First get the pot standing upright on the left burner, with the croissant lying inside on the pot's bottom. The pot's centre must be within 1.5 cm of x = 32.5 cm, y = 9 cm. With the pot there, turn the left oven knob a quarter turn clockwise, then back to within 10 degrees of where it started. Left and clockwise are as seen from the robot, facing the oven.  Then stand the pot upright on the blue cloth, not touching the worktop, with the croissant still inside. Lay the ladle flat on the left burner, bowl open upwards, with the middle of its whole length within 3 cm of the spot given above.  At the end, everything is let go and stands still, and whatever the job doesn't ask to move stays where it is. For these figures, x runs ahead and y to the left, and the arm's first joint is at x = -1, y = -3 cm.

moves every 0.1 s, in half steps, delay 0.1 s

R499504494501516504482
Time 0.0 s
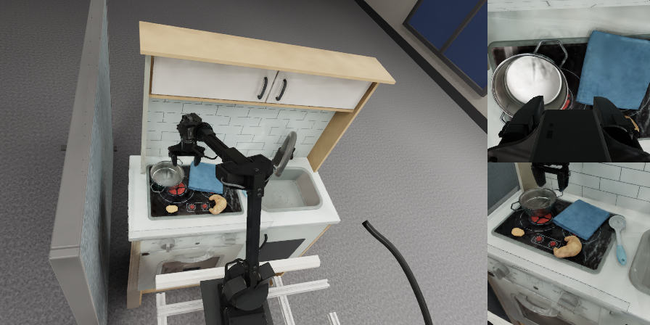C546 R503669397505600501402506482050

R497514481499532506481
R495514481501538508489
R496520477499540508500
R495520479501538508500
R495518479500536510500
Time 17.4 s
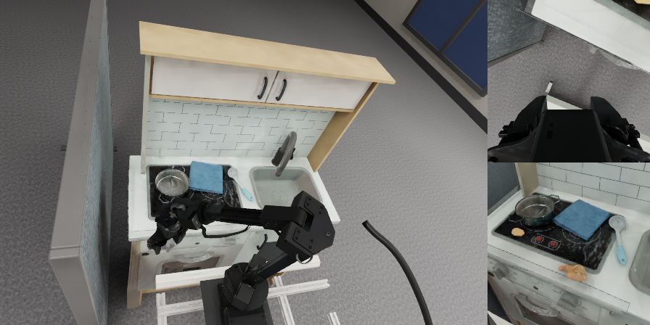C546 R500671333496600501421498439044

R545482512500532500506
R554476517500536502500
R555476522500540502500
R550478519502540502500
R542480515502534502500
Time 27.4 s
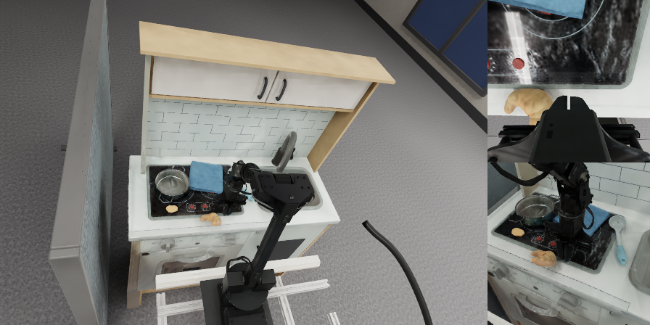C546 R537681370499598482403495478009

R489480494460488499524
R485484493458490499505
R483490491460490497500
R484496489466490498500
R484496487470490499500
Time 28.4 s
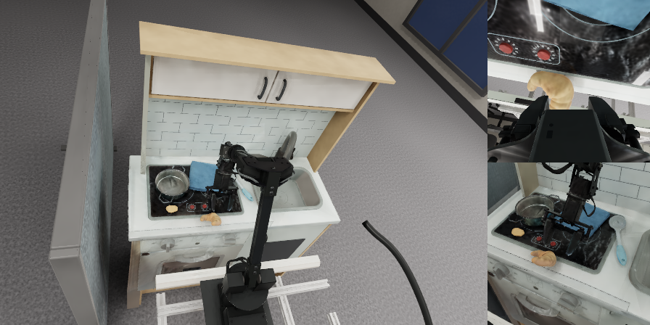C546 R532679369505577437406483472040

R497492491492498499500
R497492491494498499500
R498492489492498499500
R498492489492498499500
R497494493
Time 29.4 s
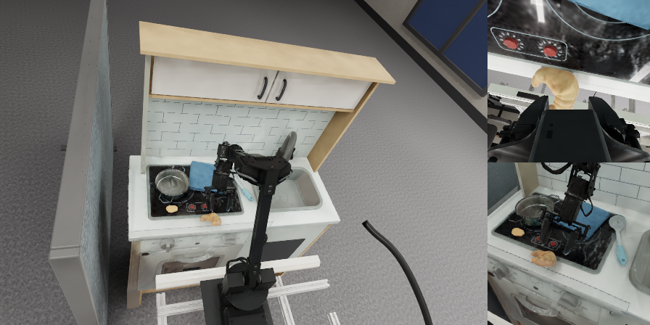C546 R531678368506574434406481471040

R499504496
R498506489
R498508488
R498510488
R498514486
R500514488
R500516490
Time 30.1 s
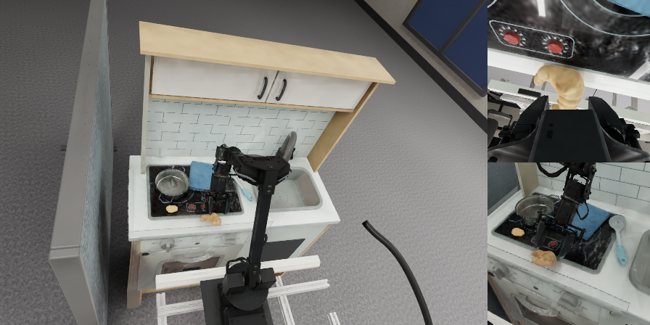C546 R530679366506572431406481471040

R501518492
R501516494506500501500
R501516494
R499518494
R499518494506500501500
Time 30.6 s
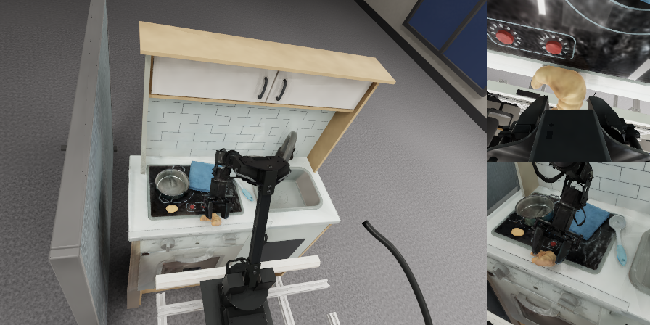C546 R530681363507571430406481471040

R501520492
R501516496
R500510500
R500508502
R500510502
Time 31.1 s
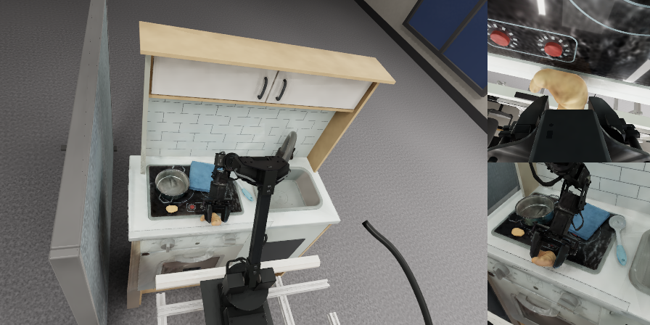C546 R530682361507572430406481471040

R500510502
R500508502
R500506500
hold
hold
hold
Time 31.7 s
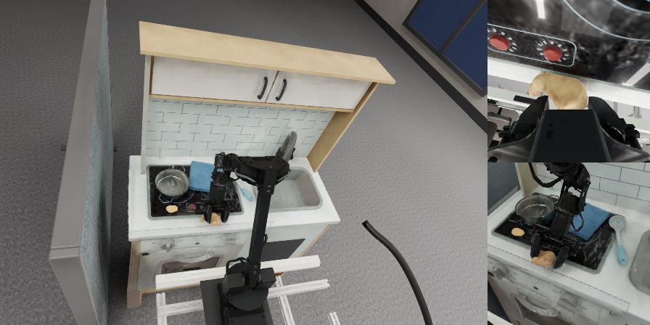C546 R530683362506573432406481471040

hold
R502502502
R501504504
R499504504500502500468
R500502502500502500468
R501502504500502498476
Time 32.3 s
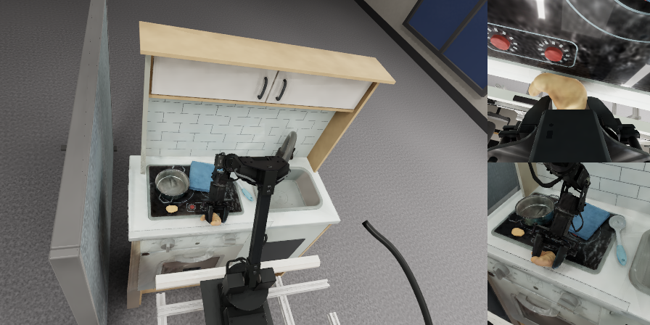C546 R530683362506573432407480470033

R501502504500500498478
R500502502500500498478
R500502502500502498478
hold
hold
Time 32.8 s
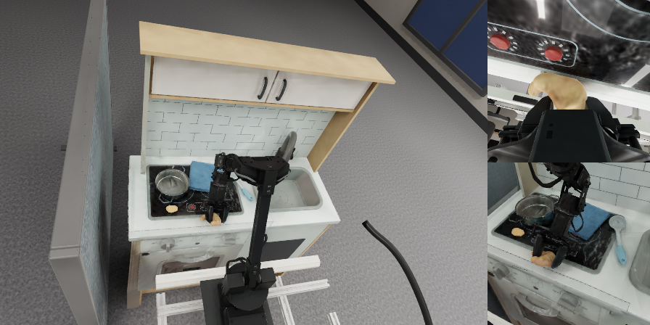C546 R530683361506573432407480470031

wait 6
R501492504
R501482506
R495474515
R492468521
R486466532
R481466537
R489476518
R495488505
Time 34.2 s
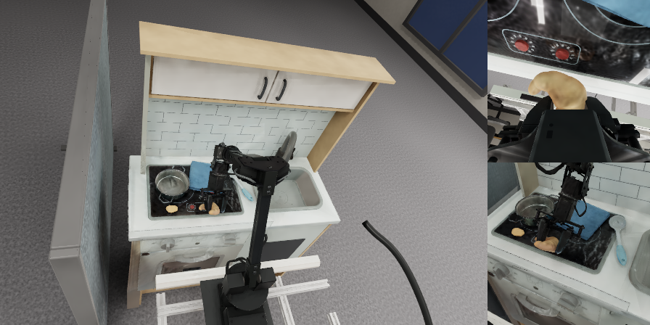C546 R528679367506575434407481470030

R501492496
R501492496
R500490498
R502492498
R500494500
R500496500
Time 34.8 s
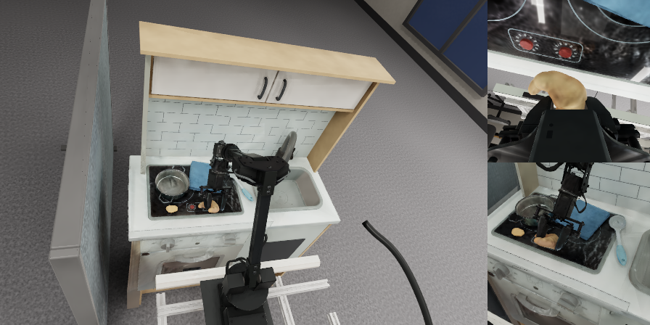C546 R528677368506575434407481470030

hold
hold
hold
R485492508514506500490
R467486517529512499490
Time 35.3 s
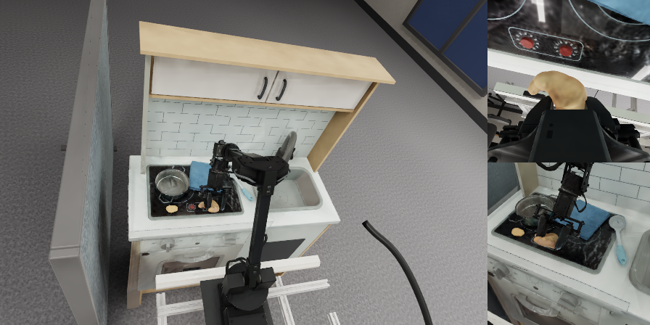C546 R527677368506575434406481471030

R458486523537512498490
R453488528543510499490
R452494530542512501490
R452498530542512501490
R452500530540512501490
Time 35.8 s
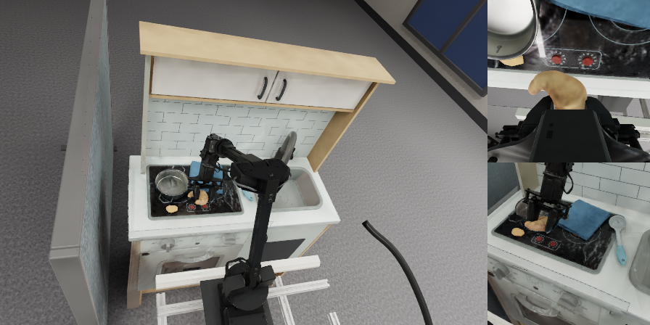C546 R518673372502589454403491479030

R452502530543512499490
R453502528541512499490
R453500528540510501490
R455502529540508501490
R461504524535508500490
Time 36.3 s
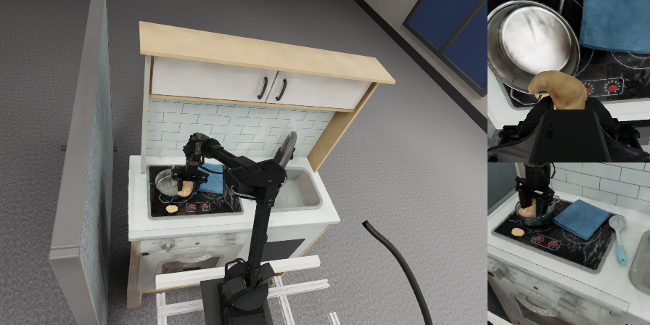C546 R506674378499599483400498492030

R470504519526506500490
R477506516518500501490
R479510515510498502490
R483512515508498503490
R483512515508498503490
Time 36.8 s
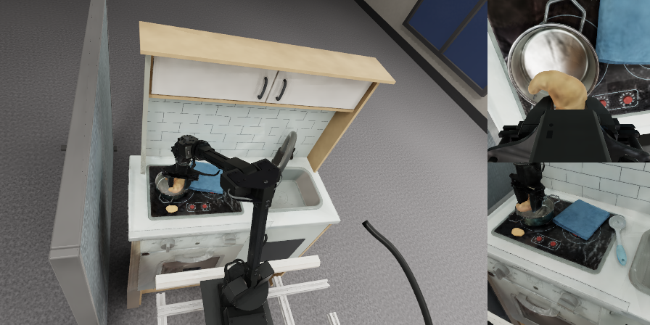C546 R501675381500600496400500495030

R483510515508500503490
R483510515510500504490
R483510515510498502490
R487506514508498501490
R492504513506498503490
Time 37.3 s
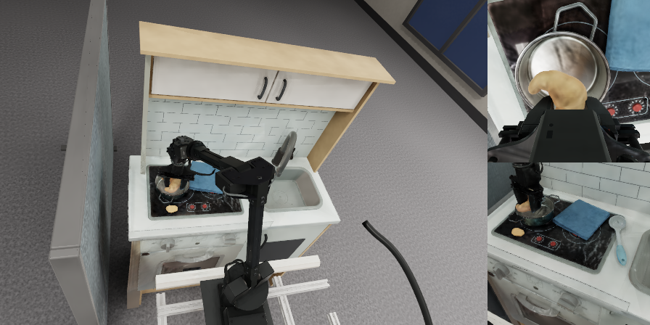C546 R498677382501600497400500496030

R494502511506498503490
R496502510506498503490
R496500510506498503490
R496500510506500503490
R497500508506500503490
R497500504
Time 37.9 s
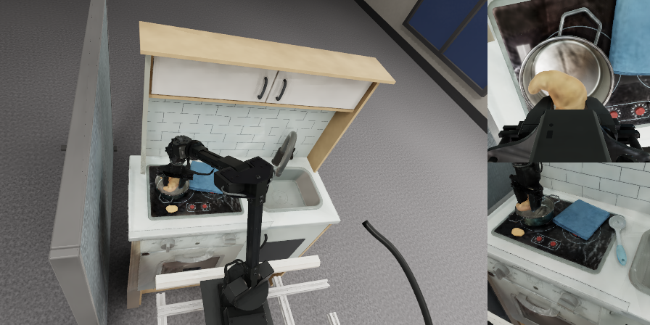C546 R497677383500600499400500496030

hold
hold
hold
R504516503
R507526507
R509530506
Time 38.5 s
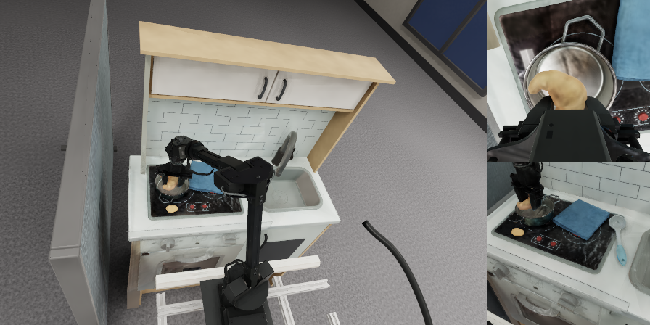C546 R496678384498600501400498496030

R508526503
R506520501
R504518499
R505520497
R505520497
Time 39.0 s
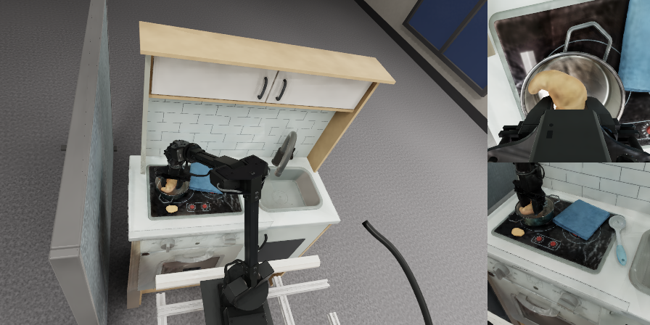C546 R496682385497600502400498496030

R505520495
R505512495496498497514
R507508497496498497508
R505504497498500500505
R505504497
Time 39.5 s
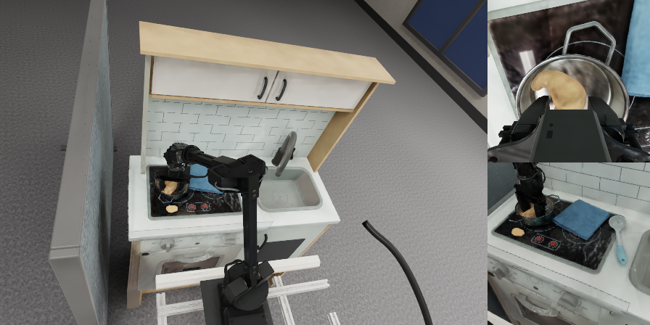C546 R496685385498600502400498495038

R505502497
R505502497
R503502496
R504502499
hold
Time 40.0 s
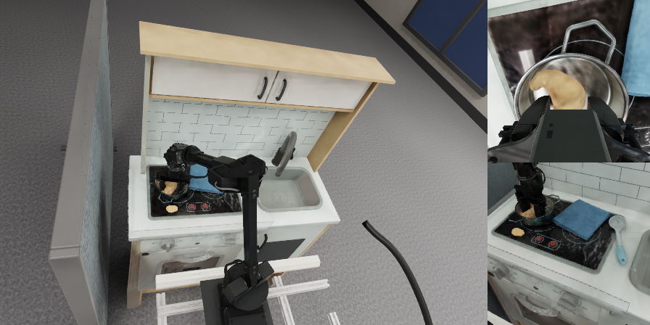C546 R496685385498600502400498495038

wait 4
R498454500
R498408502
R510420477505496505512
R522456451510490510512
R525482445509490510507
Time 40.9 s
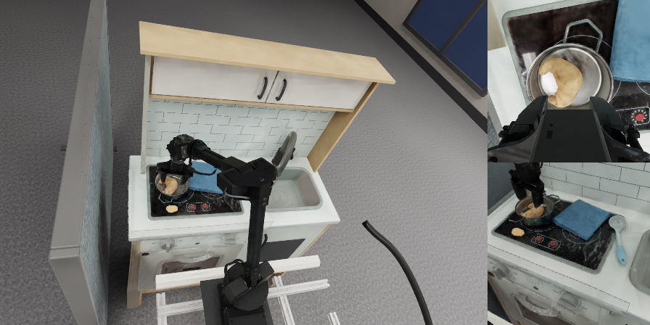C546 R498674383496600504400496492046

R522490443509492510500
R523488439510490512500
R523486439510488512500
R523488437512488512500
R523490435512488514500
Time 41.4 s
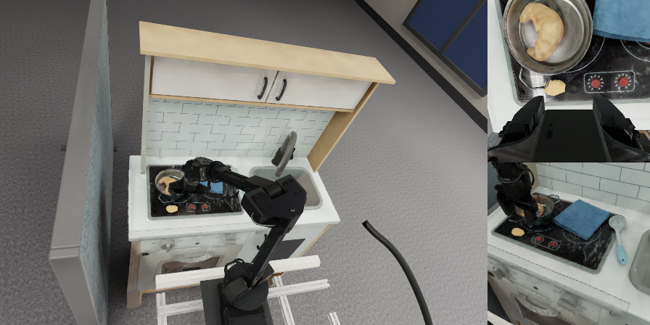C546 R506673368488599511402490484049

R523490437510488512500
R523494439512490512500
R521500435512488514500
R521504439510488512500
R515520448512488512500
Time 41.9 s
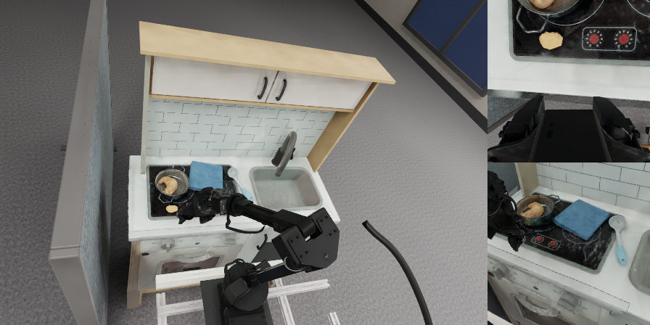C546 R513673352477595518405482474049

R513538449512486514500
R512542451509488510500
R505552470515494496500
R493564481522492488500
R495554479511492486500
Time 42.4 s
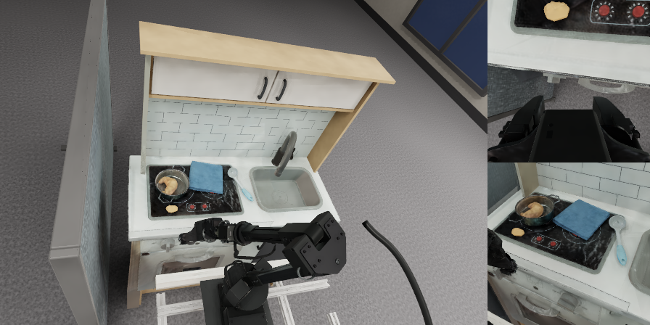C546 R515682344468589532409480464049

R495540481504492474500
R489532494511500469500
R479532494514500464500
R468528495514498466500
R464524496515500470500
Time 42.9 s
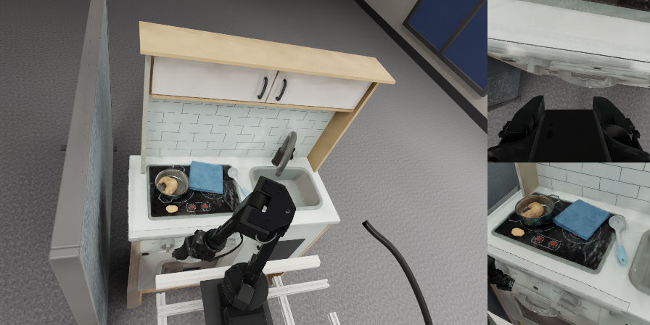C546 R515693342493591540407508465049

R466524498518502468500
R466522498516502468500
R464522496516504468500
R464522496515504470500
R464522496515502470500
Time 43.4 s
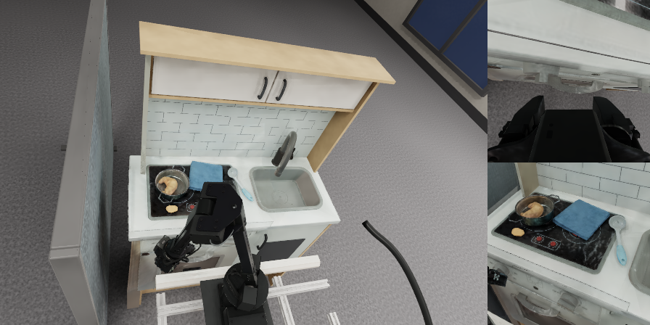C546 R509697342520583552412538472049

R468522497515502470500
R472520495513502474500
R478516496509500481500
R482514497506500487500
R488516498506502489500
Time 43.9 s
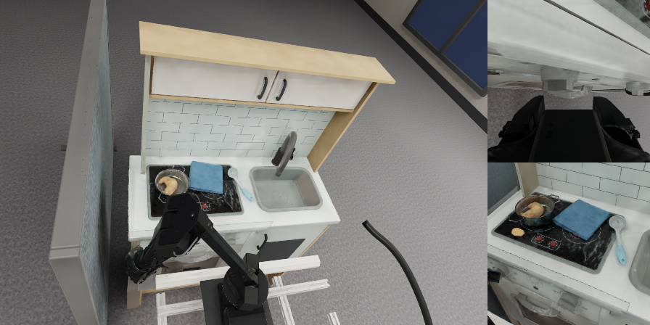C546 R504701343541568560424563480049

R488518498506502489500
R490518498506500487500
R490516498506500489500
R490510496
R490506496
